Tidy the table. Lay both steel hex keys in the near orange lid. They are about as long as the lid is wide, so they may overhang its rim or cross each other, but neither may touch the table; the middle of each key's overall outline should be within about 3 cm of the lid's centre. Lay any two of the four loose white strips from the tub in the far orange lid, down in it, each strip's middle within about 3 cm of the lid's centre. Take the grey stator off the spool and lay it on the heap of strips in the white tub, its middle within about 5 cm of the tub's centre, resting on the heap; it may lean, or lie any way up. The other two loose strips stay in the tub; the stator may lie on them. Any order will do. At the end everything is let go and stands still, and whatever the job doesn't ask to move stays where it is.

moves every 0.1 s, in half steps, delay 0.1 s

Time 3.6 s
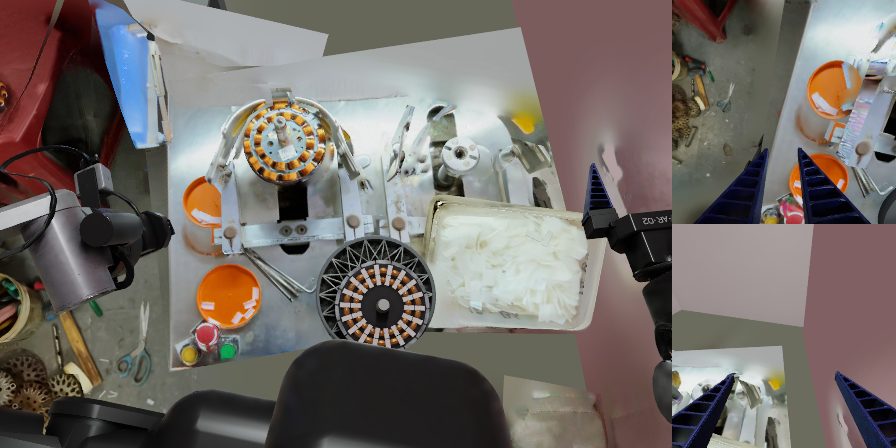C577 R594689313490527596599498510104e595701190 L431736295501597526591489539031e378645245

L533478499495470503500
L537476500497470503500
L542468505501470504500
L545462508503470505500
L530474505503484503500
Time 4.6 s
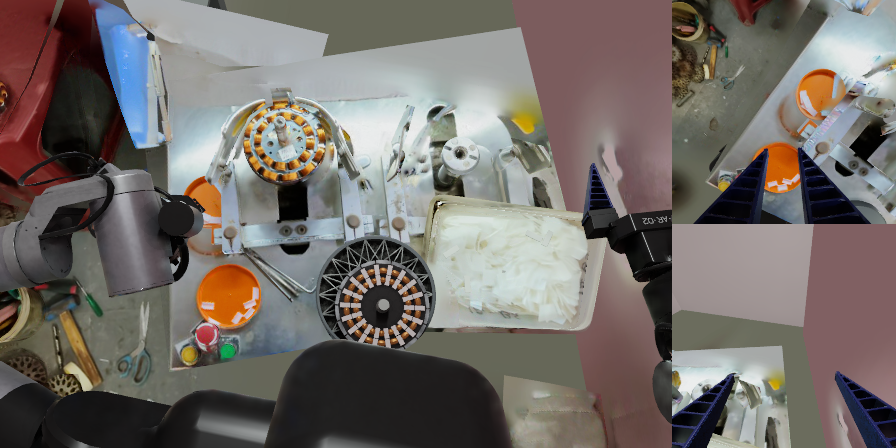C577 R594689313490527596599498510104e595701190 L441727295488597522573494568031e388662262

L512508499499496496500e503504505
L544524496493488489500e519522520
L584542491488480482500e540540540
L613552484483474479500e560548556
L628556475479472482500e578546562
L626554467481476488500e589538564
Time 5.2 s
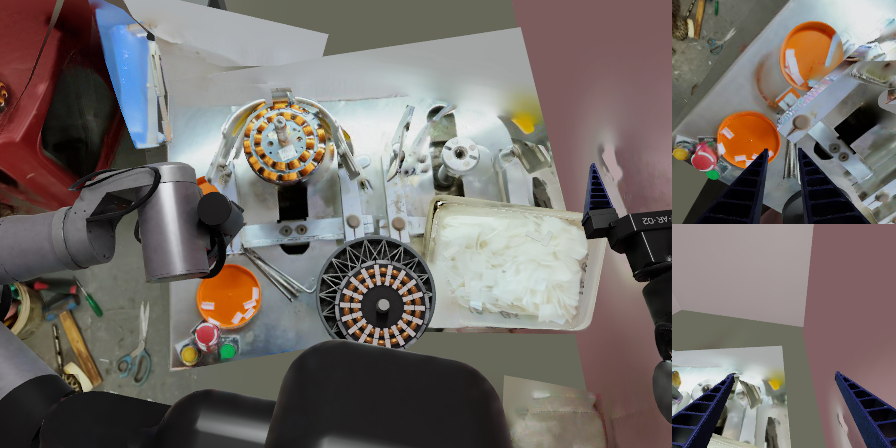C577 R594689313490527596599498510104e595701190 L460737292498599511559493581031e397670270

L611548464485480495500e589526557
L582536471490486502500e578514545
L547522483495494503500e551506527
L518510496e519500510
hold
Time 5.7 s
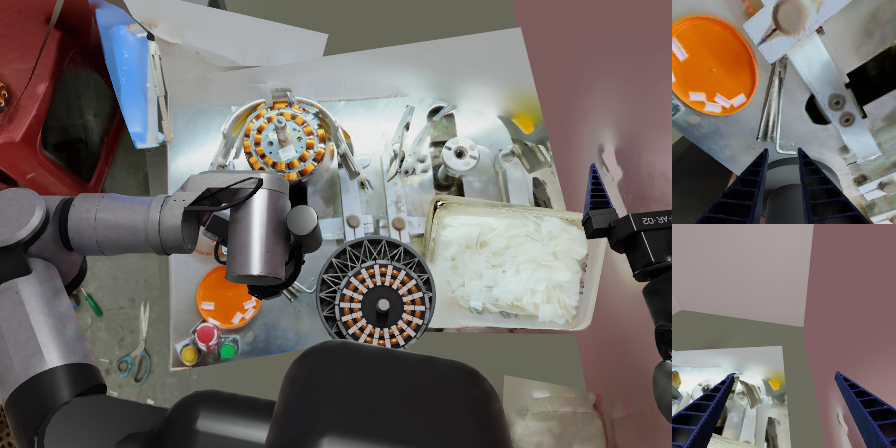C577 R594689313490527596599498510104e595701190 L482746285500600500547500588031e414675281

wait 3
L498502500
L498506500
L498508500
L498508499e499488504
L500508498500498500500e499486506
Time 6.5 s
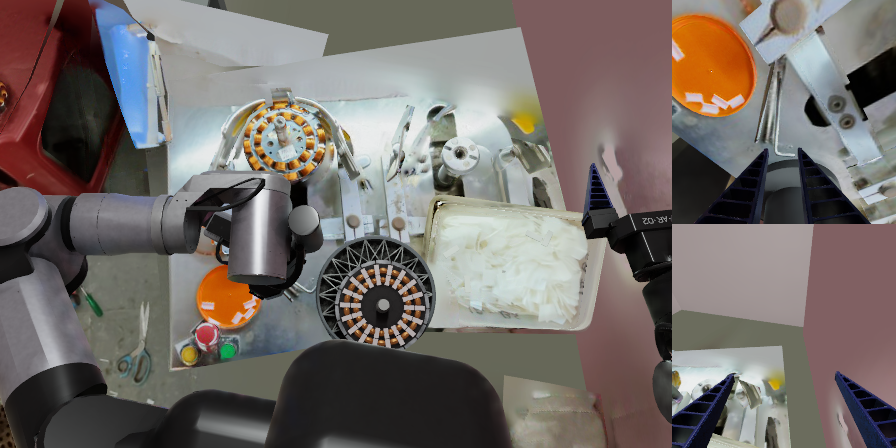C577 R594689313490527596599498510104e595701190 L482747285500600500547500588031e414675281

L498506500
L498508500
L499508502
L498508500
L500508498
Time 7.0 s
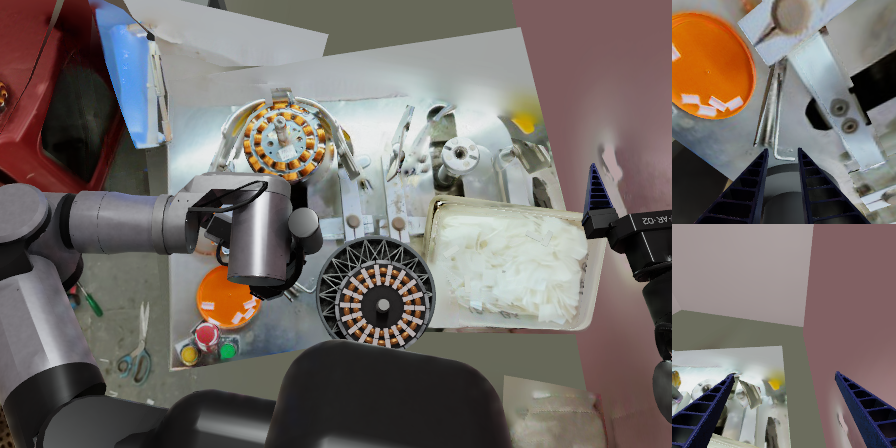C577 R594689313490527596599498510104e595701190 L481748285500600500546500589031e414674282

L500510498
L500510498e500494502
L498508499500498500500e500492502
L498506500
L498508500
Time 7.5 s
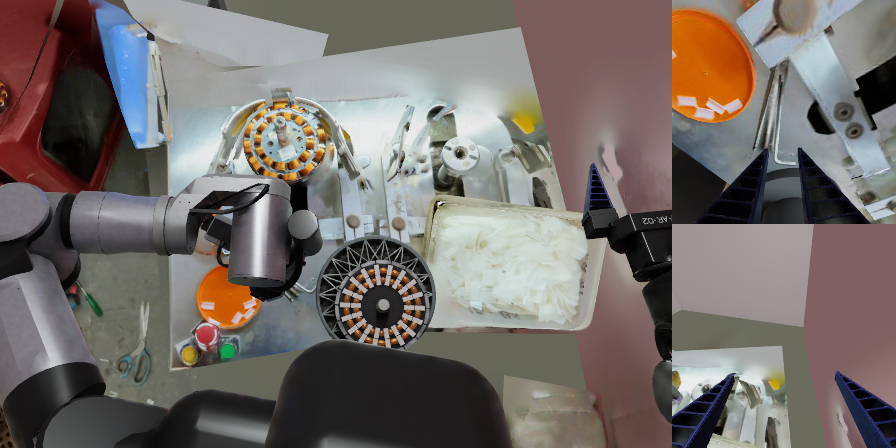C577 R594689313490527596599498510104e595701190 L481750285500600500545500589031e414674282

L500508500
L500508498
L500508498
L500508498
L500508498
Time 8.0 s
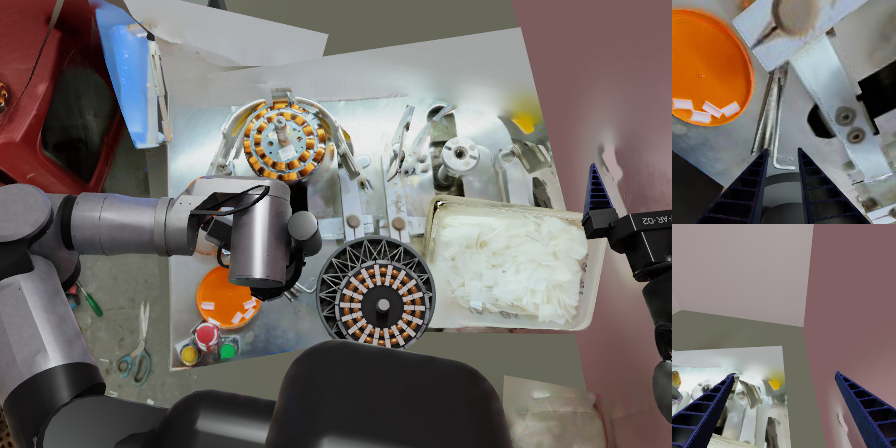C577 R594689313490527596599498510104e595701190 L481752285500600500545500589031e414674282

L500510498500498500500
L498510499
L500508498
L500506498
L500508498
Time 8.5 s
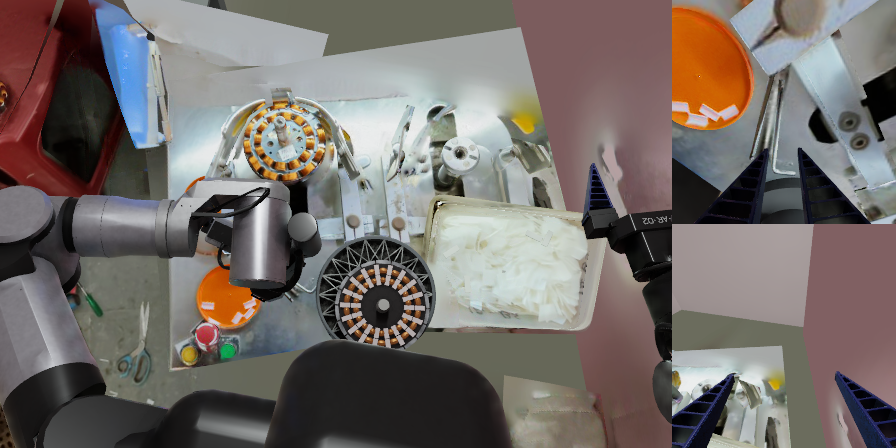C577 R594689313490527596599498510104e595701190 L481754285500600501544499590031e414675281

L500510498
L500508498
L500508498
L500508498
L500510498
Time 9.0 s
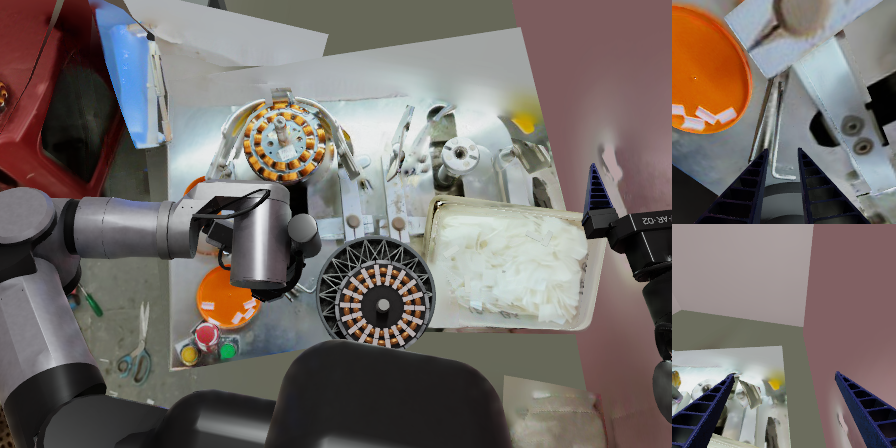C577 R594689313490527596599498510104e595701190 L481755285500600501544499590031e414676281

L501506498
L500506498
L500508498
L500510498
L500508498
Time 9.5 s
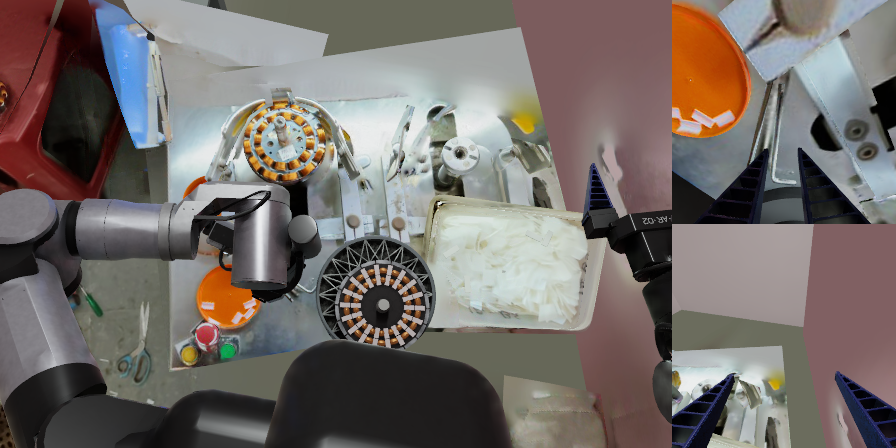C577 R594689313490527596599498510104e595701190 L481757285500600501544499590031e414676281

L500508498
L500508498
L501508498
L500500500
hold
L500498500
hold
L500500500500500500468
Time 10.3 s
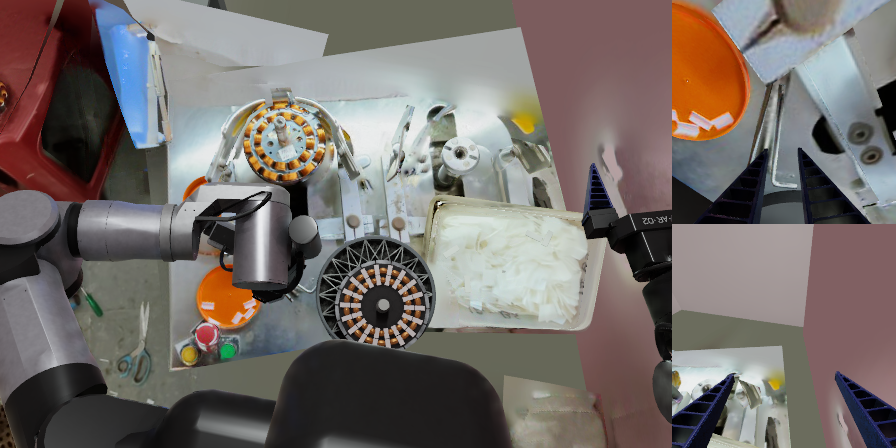C577 R594689313490527596599498510104e595701190 L481758285500600500544500590031e414677281

L500500500500500500468
L500484500500500500481
L500466500500500500481
L476456493502506500481
L449456485502512500490
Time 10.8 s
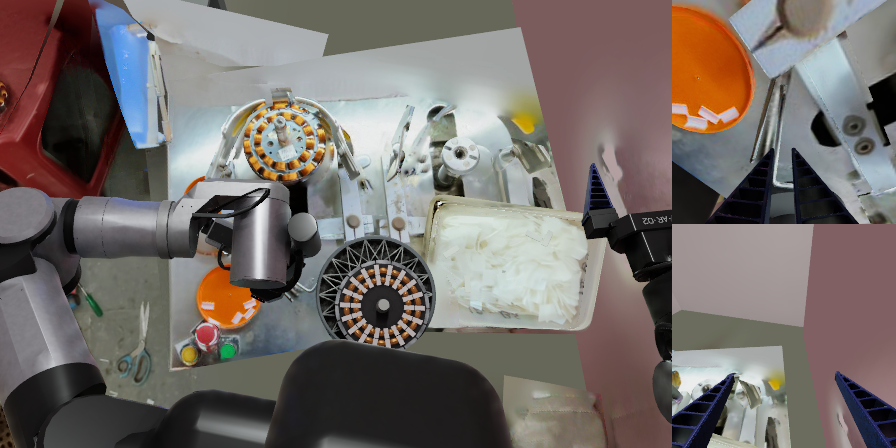C577 R594689313490527596599498510104e595701190 L480754285500600500544500590019e413675281

L437458478500514500490
L441458477500512500490
L461472482500508500490
L481488490
L490494494500504498490
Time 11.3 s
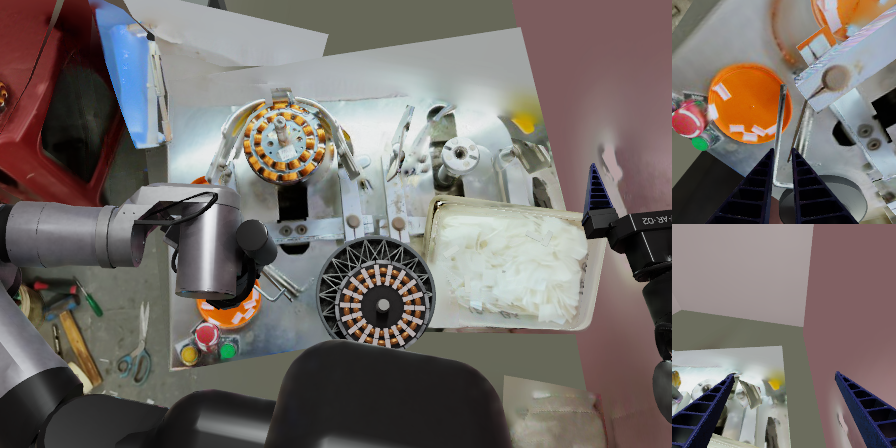C577 R594689313490527596599498510104e595701190 L467745281499600501552499585019e401665276

L490494494
L492496494
L493496496
L493496496498502500490
L493496496
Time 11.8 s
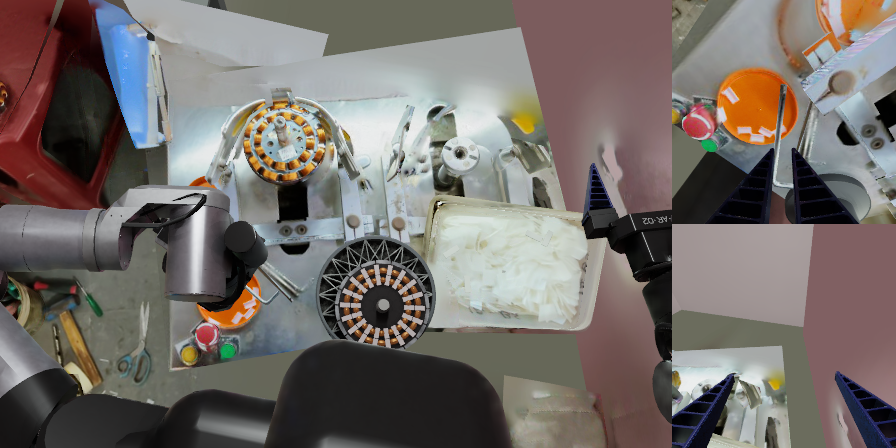C577 R594689313490527596599498510104e595701190 L465743280500600501554499584019e398663275

L495496497
L495496497
L495498495500502500490
L495498495
L495496495
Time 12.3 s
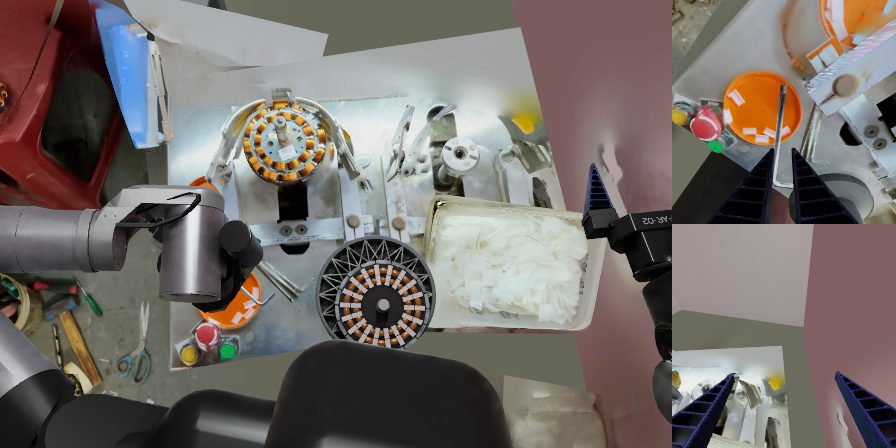C577 R594689313490527596599498510104e595701190 L463743280500600501554500584019e397662274

L493496497500502500490
L493498497
L495498495
L495496495500502498490
L497498497
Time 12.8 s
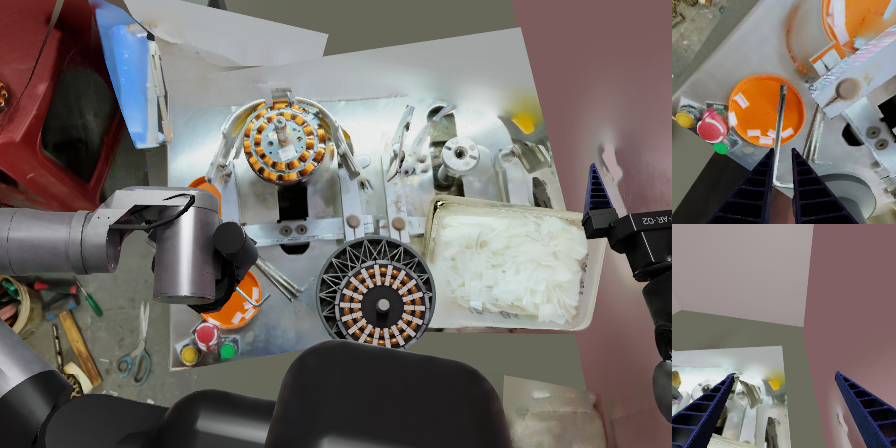C577 R594689313490527596599498510104e595701190 L462742279500600501555499583019e396660273

hold
hold
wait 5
L493510497500502502490
L488520493500504502490
L485524489500504502490
